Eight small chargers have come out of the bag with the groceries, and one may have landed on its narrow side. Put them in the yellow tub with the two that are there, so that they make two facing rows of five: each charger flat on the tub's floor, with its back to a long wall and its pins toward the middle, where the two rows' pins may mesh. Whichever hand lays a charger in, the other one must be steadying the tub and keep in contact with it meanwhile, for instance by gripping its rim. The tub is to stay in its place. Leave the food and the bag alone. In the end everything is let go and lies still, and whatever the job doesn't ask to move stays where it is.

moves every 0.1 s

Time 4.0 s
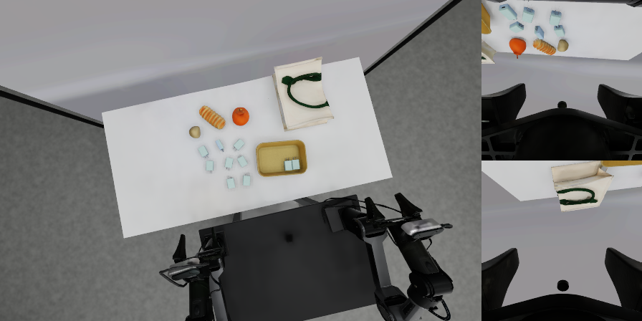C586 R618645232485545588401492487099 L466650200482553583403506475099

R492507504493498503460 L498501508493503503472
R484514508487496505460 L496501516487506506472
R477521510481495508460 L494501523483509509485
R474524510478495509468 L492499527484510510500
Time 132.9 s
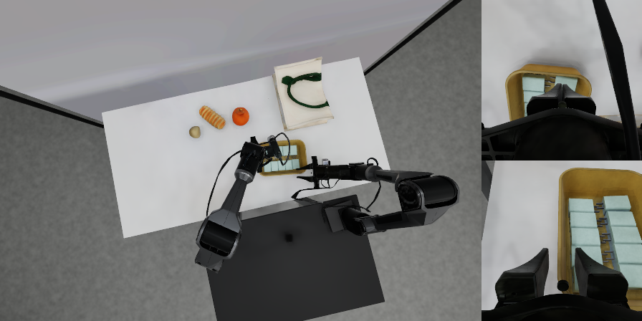C586 R566705249420560495490495599029 L520694270511599506480496598001

R495514499 L527520518501507511505
R496512499 L523525516501507510505
R497510499 L519526514501506510500
R498509498 L512520509501504507500
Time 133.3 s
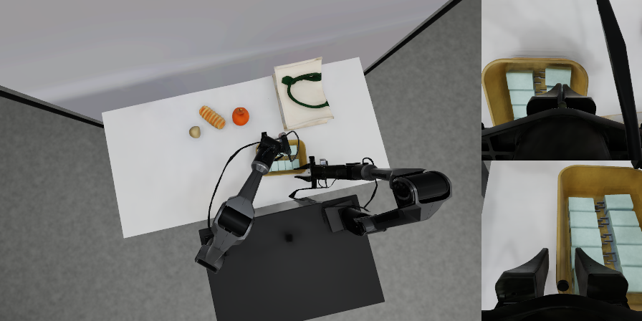C586 R565707249420560496491494599029 L528701275502600506488494599001

R500507498 L507518506501502505500
R501506498 L504517505501501503500
R501506498 L504517505
R501506498 L504516505
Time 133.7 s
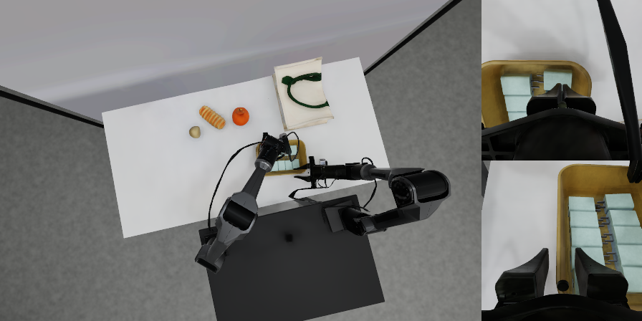C586 R565707249420560496490495599029 L528707275499600505489495599001

R501505498 L505513506
R500503499 L505510506503501501500
R500502499500501500476 L505509506503501501500
R500501499500501500476 L505509506
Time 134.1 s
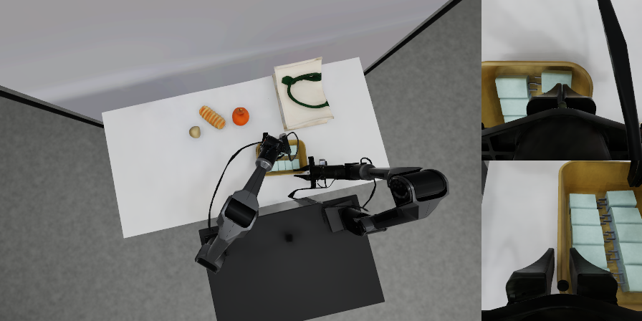C586 R565708249421561496490494599012 L529710276499600505489495599001

R500500499500500500490 L504510505
L504510505
L504507505
L503505504
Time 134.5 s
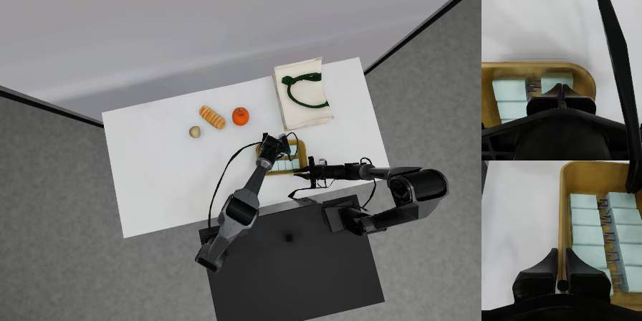C586 R565708249421561496490493599008 L529712276499600505489495599001

L503503504
L503502504
L503502504
L503502504
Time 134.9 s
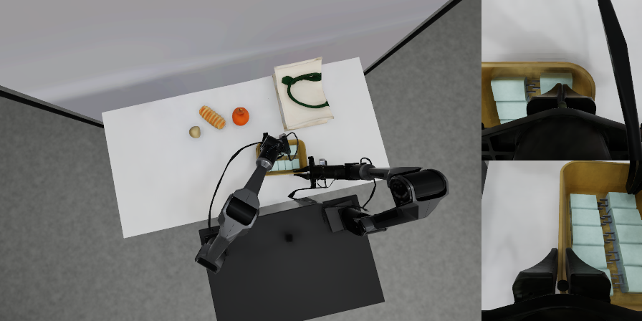C586 R565708249421561496490493599008 L529712277499600506489494599001

L503501503
L502501502
hold
hold
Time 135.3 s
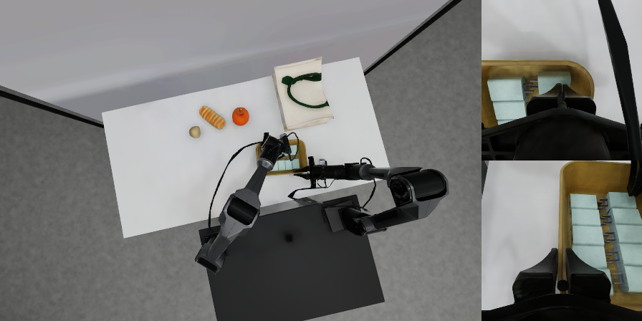C586 R565708249421561496490494599008 L530713277498600507490493599001

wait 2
L499503501
L499507503
L499506502
L498506502
L498505501
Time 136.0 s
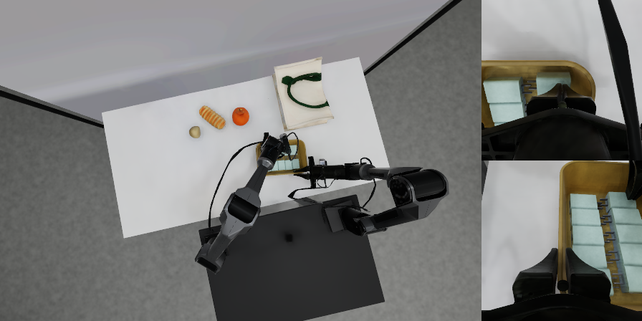C586 R565708249421561496490494599008 L530715278498600507490493599001

L498506501
L498506500
L499505499
L499505498499501500500
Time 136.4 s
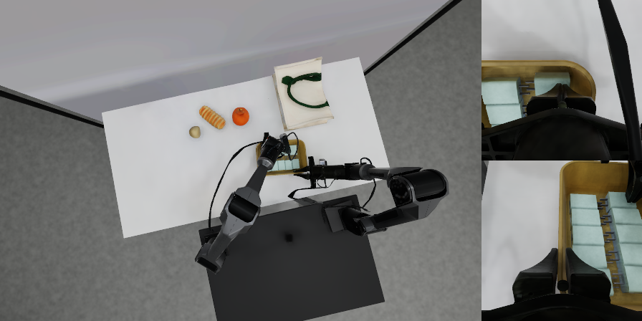C586 R565708249421561496490494599008 L530716278499600508490492599001

L499505497
L500506497
L500506497
L500506496
L500506496
L499506496
L499506496
L499506496
L499506496
L499505497
L499505497
L499505497
L499504497
L499504497
L499492496
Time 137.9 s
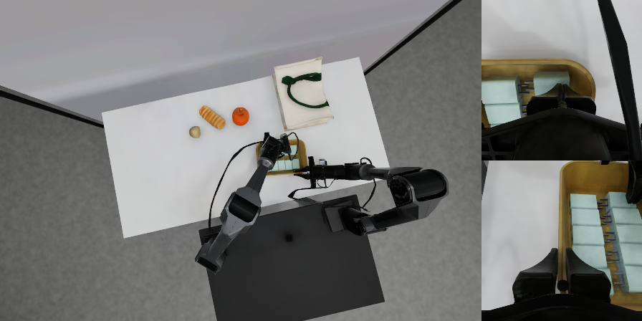C586 R565708249421561496490494599008 L531716278499600508490492599001

L499481494
L497463489498498499500
L495445487498497497500
L487442486500494493540
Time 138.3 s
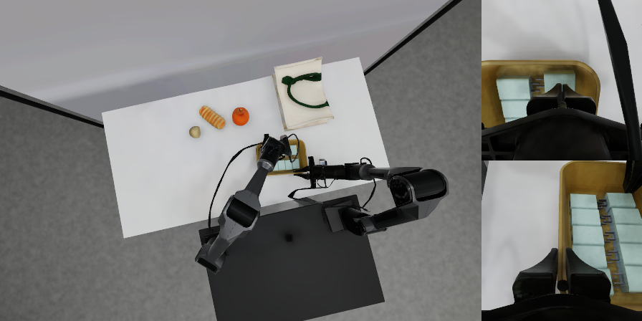C586 R565708249421561496490494599008 L529709274499600505490495599008

L478449485500493490540
L474462486500492490540
L469469489501492489536
L468470490502491489523
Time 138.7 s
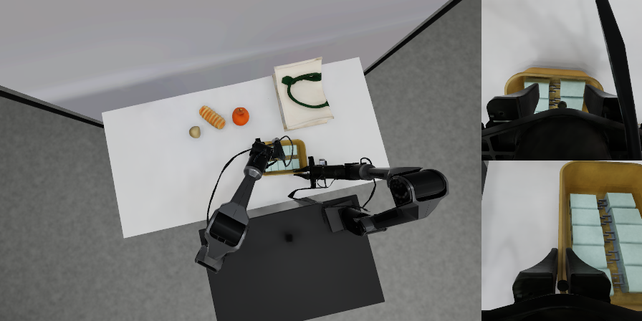C586 R565708249421561496490494599008 L521700267507600502482499598066

L469471490503492489509
L472472491503492489500
L476474493504493490500
L480476495504494492500
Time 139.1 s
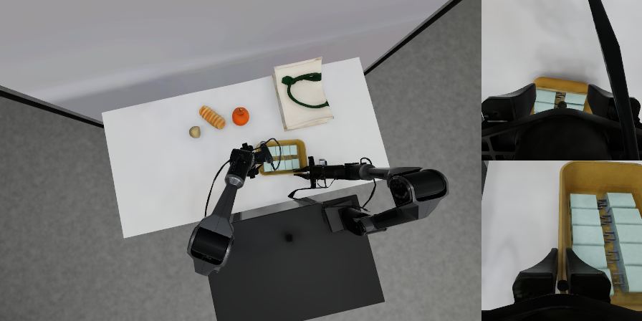C586 R565708249421561496490494599008 L512696262515599502475501597071

L483478497504495493500
L487480499503496494500
L492482502503497495500
L494483502503497496500
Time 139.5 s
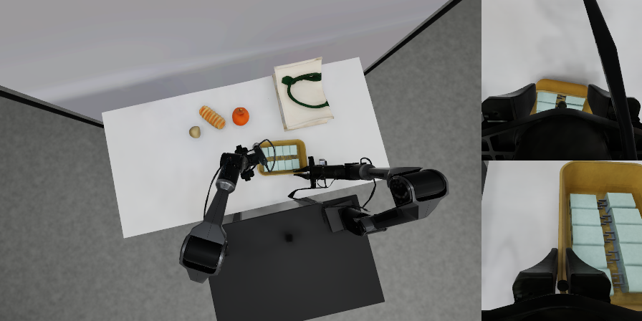C586 R565708249421561496490494599008 L507693260520598503472502596071

L493484500503497497500
L492484500503498498500
L492484500503498498500
L492484501503498497500
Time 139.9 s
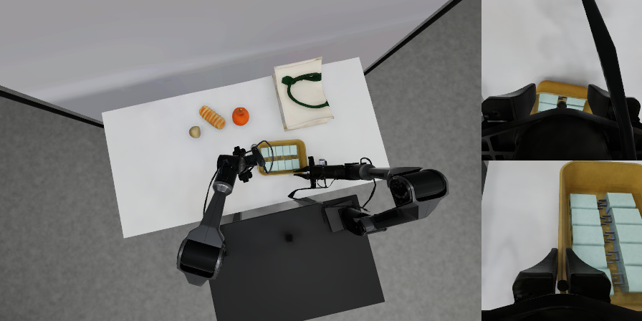C586 R565708249421561496490494599008 L505692258520598503472502596071

L492484500503498497500
L495485501503498497500
L497486502503498498500
L499487503503498498500
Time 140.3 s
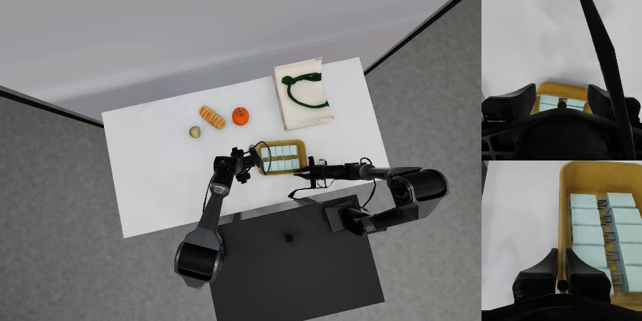C586 R565708249421561496490494599008 L504692257521598504472503596071

L499487504503498498500
L499487504503498498500
L499487504503498498500
L500489503
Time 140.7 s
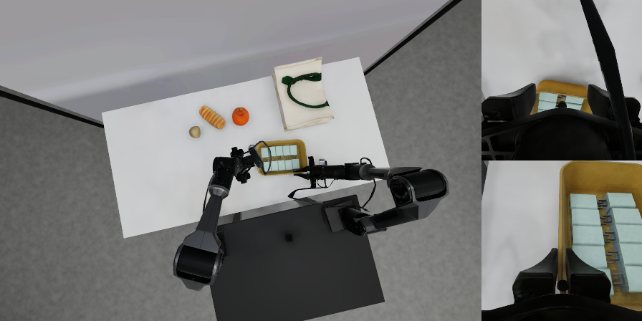C586 R565708249421561496490494599008 L504690258522597506471501596071

L500493502
L500497501
hold
hold
hold
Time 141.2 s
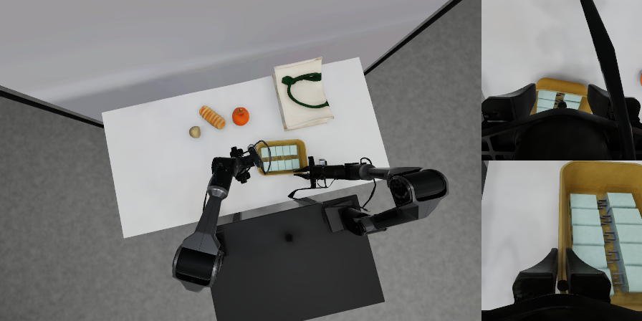C586 R565708249421561496490494599008 L504689258522597507470500595071

R500500500500500500522
R500501500500500500522
R500500500501499500513
hold
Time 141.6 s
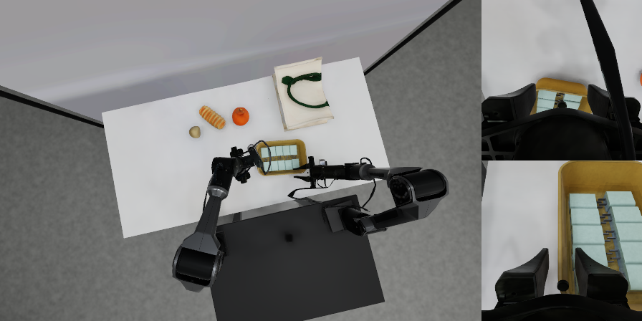C586 R565708249421561496492496600029 L504689258522597507470500595071

hold
hold
hold
R506493500
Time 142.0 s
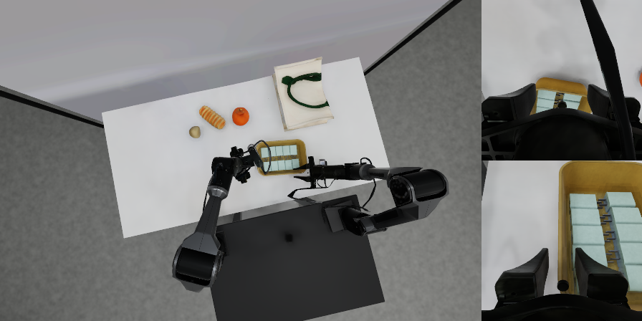C586 R565708249421561496491495599029 L504689258523597507470500595071

R512486501
R518473501
R522465499
R521466497
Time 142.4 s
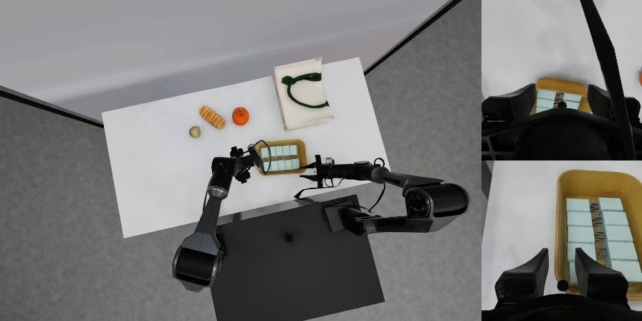C586 R570700250421561497490493599029 L504689258523597507470500595071

R517470496
R510481496
R504489498
R501494500
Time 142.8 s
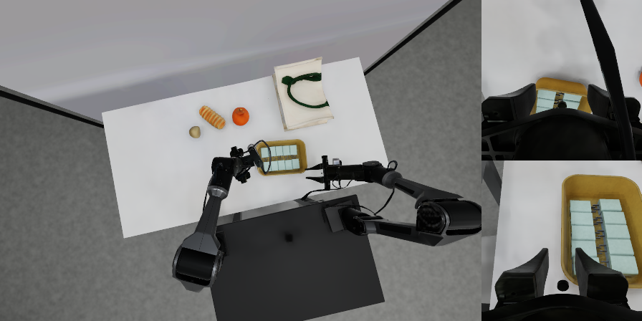C586 R574695248421562495490495599029 L504689258523597507470500595071

R499495501
R499496502
R499496502
R500497502
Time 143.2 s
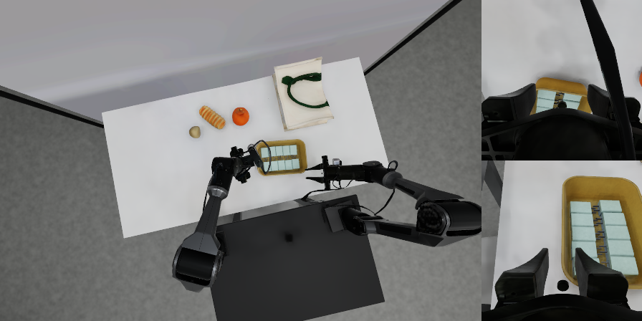C586 R574694248421561495490495599029 L504689258523597507470500595071

R500498502
R500499502
hold
hold
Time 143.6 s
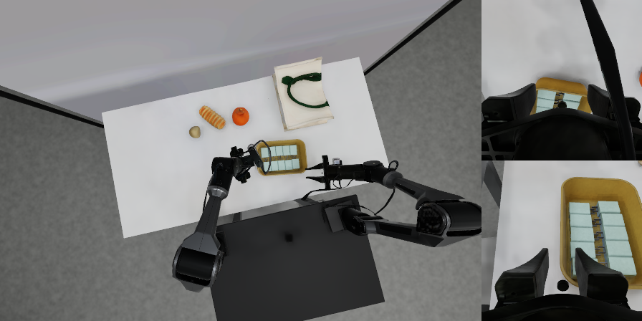C586 R573694249421561495490495599029 L504689258523597507470500595071

hold
hold
hold
hold
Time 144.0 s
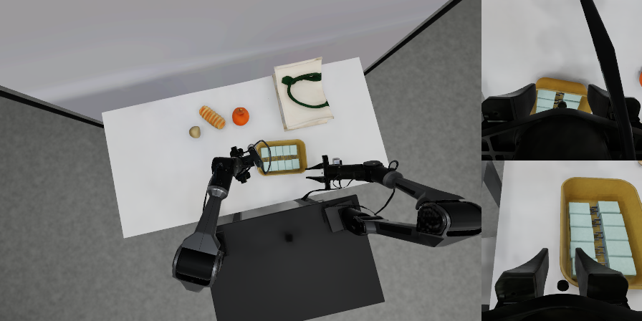C586 R573694249421561495490495599029 L504689258523597507470500595071

hold
hold
hold
hold
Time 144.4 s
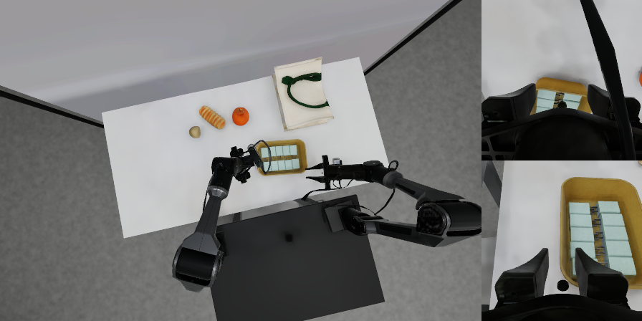C586 R573694249421561495490495599029 L504689258523597507470500595071

hold
hold
hold
hold
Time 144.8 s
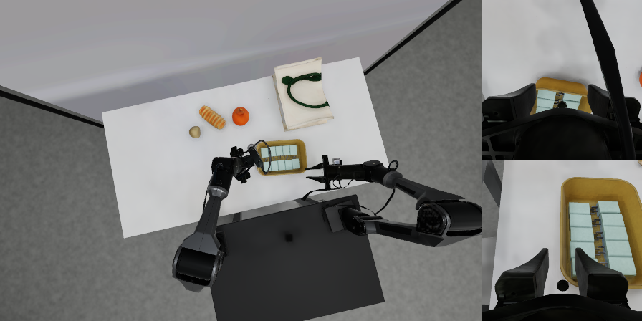C586 R573694249421561495490495599029 L504689258523597507470500595071

done
